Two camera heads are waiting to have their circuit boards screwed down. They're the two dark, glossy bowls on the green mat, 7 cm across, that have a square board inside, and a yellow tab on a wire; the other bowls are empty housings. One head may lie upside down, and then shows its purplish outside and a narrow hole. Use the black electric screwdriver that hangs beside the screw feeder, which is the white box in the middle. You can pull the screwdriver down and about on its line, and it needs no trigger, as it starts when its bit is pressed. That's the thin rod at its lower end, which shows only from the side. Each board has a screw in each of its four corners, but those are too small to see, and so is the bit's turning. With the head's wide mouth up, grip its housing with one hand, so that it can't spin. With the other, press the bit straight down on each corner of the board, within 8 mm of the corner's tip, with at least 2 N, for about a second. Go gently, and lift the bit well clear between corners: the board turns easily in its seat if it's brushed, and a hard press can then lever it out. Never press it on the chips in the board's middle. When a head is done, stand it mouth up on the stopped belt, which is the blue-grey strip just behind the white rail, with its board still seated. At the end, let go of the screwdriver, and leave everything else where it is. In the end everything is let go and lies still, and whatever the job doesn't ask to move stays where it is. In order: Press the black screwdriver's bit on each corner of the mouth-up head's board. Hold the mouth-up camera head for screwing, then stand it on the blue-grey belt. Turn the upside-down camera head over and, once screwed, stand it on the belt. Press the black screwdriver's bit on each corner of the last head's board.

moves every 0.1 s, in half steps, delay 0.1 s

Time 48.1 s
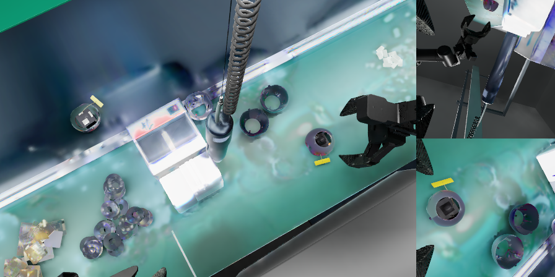C577 R571727305454588505511500599095e635627235 L477685239571476567459409511094e442635157

R475552507
R472546505
R479530504
R485520505
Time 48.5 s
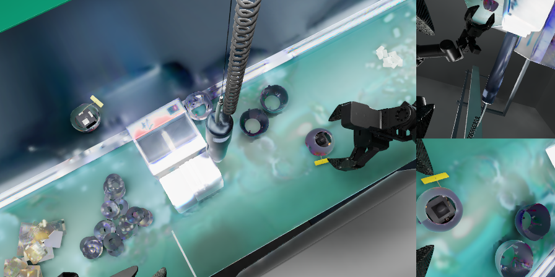C577 R567737305454588505511500599095e631632238 L477685239571476567459409511094e442635157

R493510505502500501460
R496502502500500500460
R499500502500502500460
R497500501500500500470
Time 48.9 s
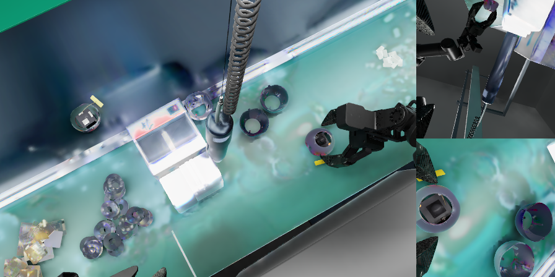C577 R566739305454588505511500599074e629633238 L477685239571476567459409511094e442635157

R497498501500500500477
R499498502500500500477
R499498502500500500477
R499472502
